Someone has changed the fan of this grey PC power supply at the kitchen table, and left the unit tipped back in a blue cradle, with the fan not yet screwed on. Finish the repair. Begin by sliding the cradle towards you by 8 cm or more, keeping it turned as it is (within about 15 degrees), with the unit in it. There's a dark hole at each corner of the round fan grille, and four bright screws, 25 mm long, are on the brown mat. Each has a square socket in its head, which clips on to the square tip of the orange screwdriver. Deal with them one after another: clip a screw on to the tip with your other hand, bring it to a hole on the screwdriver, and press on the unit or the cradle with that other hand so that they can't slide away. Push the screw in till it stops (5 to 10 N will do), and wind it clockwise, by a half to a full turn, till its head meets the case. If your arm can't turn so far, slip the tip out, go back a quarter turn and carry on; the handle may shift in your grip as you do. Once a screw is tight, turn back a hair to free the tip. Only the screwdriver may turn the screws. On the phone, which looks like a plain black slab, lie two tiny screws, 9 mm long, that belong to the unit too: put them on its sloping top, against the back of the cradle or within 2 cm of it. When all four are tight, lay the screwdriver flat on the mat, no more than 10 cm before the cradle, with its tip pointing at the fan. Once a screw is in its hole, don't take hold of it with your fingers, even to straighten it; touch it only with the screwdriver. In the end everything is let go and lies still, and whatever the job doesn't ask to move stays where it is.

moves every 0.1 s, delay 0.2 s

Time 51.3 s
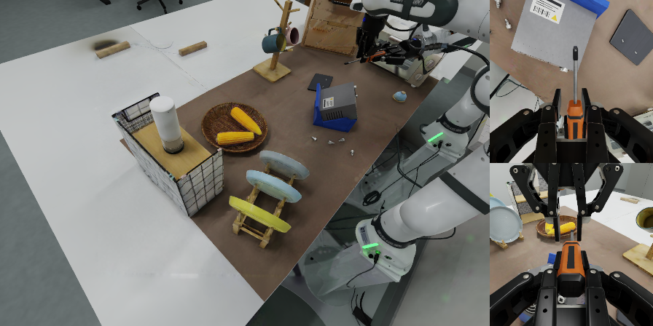C556 R639618458404520481481502598025e795551438 L627618453520598504483500598030e644555333

R504508502498493508490 L503517460
R506513505497491510490 L501526460502498502500
R507517507497489511490 L500531460503498503500
R506519508497489511490 L499532459504498503500
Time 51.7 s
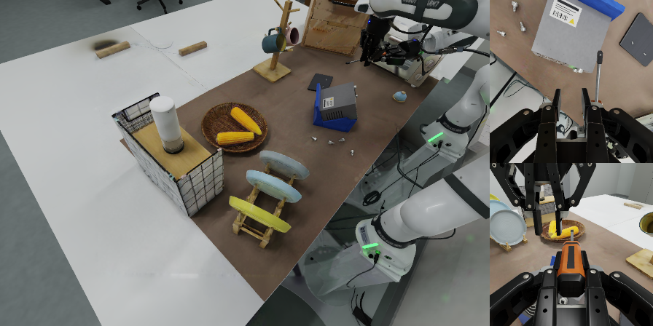C556 R641618457404512475475502597025e795551439 L627620443519598502482501598030e648552325

R504520509497489511490 L500531460505498503500
R503520509497489510490 L499531459505498504500
R502521509497488510490 L499531459505498504500
R502521509497488510490 L499530460505498504500
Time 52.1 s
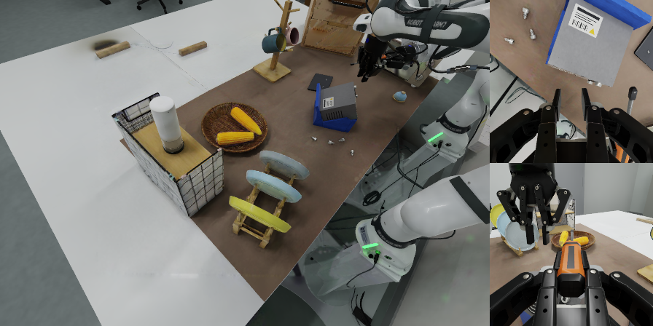C556 R644622458407499464464502593025e790550443 L627630432517598504481499598030e653551315

R499517509498492507490 L499530461506498504500
R497514508499495504490 L499530461506498504500
R494509505 L498529462506498504500
R494504504 L498530463505498504500
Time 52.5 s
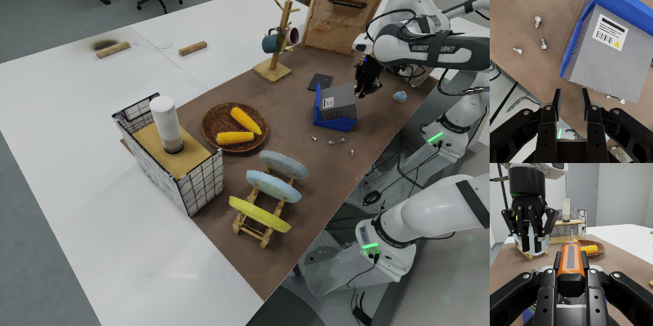C556 R646626459411490457456501590025e782549447 L626640420514599506480497598030e658551305

R494502504 L498532466505498504500
R494502505 L499530470505498504500
R495503505 L499534475505498504500
R496503503 L499535480506498505500
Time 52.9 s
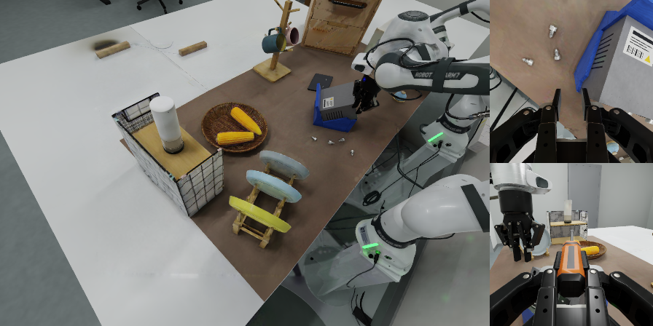C556 R645626460411489455455500589025e779549448 L625651409510599509479494597030e662552297

R497503501 L499534484505498505500
R498502498 L500523490504499504500
R499500498 L500519495504499503500
R500499498 L499515499504499503500
